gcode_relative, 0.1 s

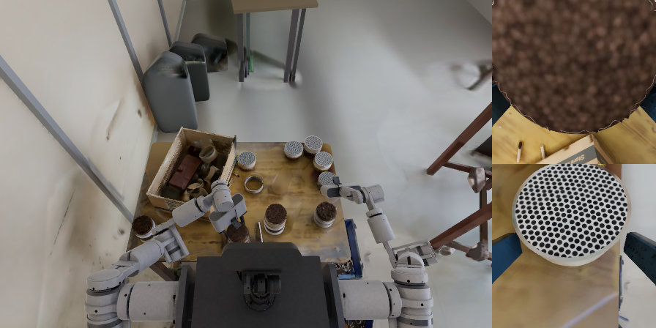R 599 -395 58, 60 7 -80, 11 -99 -1, 94. L 351 83 116, -15 -14 -98, -66 75 -1, 91. Camera -121 28 1362, 55 0 -84, -1 -100 -1

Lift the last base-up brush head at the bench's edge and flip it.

T1 G91 G1 X1.0 Y-0.4 Z-0.6 A0.0 B0.0 C0.0 S94.0
T2 G91 G1 X0.3 Y0.1 Z0.0 A0.0 B0.0 C0.0 S87.0
